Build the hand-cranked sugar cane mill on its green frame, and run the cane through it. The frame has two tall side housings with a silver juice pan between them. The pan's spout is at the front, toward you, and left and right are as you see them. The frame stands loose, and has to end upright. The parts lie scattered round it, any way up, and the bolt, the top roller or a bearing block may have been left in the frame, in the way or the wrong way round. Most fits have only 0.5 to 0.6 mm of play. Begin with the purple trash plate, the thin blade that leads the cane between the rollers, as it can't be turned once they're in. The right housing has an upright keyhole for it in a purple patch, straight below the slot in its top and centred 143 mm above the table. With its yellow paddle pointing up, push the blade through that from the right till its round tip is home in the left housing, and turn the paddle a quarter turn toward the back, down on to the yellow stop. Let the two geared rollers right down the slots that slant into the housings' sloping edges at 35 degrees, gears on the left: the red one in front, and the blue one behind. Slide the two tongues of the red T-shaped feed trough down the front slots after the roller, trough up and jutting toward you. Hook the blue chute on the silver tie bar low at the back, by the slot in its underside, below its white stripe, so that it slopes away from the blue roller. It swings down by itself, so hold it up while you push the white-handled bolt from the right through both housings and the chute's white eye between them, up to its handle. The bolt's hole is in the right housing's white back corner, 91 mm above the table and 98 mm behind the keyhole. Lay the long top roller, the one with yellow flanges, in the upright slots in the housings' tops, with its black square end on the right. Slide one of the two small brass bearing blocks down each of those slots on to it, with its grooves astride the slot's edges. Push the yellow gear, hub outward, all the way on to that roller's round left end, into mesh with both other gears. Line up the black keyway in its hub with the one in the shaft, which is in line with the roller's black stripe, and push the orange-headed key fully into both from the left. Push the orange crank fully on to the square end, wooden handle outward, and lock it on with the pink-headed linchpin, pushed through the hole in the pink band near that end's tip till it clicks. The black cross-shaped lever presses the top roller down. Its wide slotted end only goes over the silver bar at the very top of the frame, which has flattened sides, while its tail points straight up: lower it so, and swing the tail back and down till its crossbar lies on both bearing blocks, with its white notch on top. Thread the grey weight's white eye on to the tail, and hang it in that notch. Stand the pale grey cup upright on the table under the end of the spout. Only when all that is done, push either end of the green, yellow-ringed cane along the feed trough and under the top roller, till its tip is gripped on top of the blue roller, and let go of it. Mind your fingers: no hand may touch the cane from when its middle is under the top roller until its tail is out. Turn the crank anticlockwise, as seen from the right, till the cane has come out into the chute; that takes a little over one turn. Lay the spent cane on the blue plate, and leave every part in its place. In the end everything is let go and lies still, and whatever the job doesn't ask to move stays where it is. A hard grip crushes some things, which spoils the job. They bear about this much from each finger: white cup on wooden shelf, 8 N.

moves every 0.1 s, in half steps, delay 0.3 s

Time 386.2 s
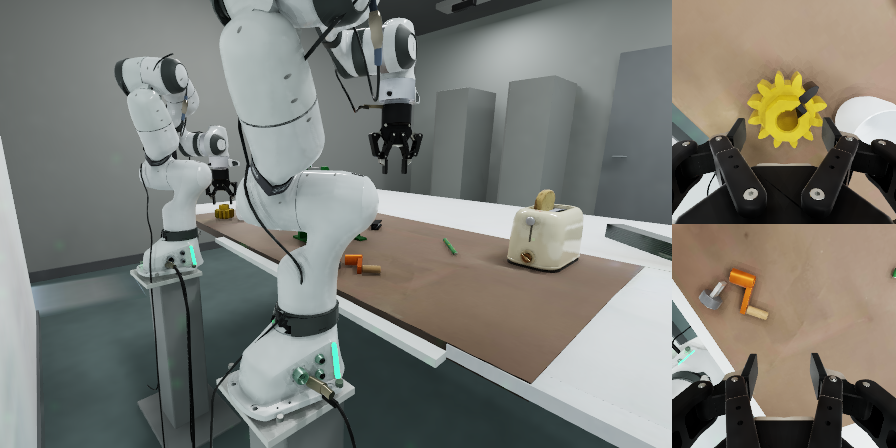C513 R539520475501600499597500524051e485452369 L368570648501600502600499503074e354448542

L504510509
L505508507
L505502507
L505498507
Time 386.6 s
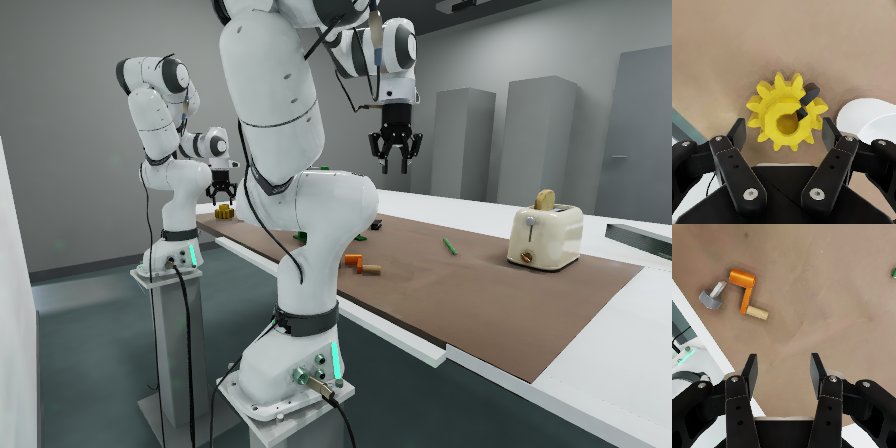C513 R539520475501600499597500524051e485452369 L368571648501600502600499503074e354448544

L503496505
L501496502
hold
L498498497
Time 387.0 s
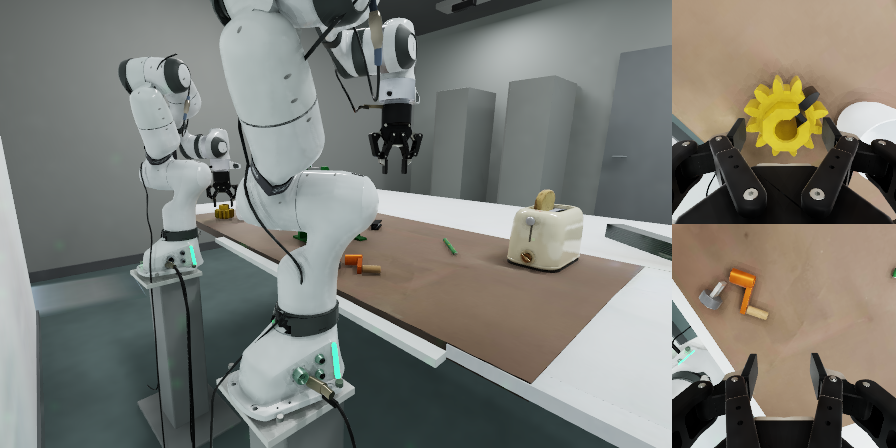C513 R539520475501600499597500524051e485452369 L369572649500600501600500503074e355447546

L499498496
L499498496
L499498496
L499498496
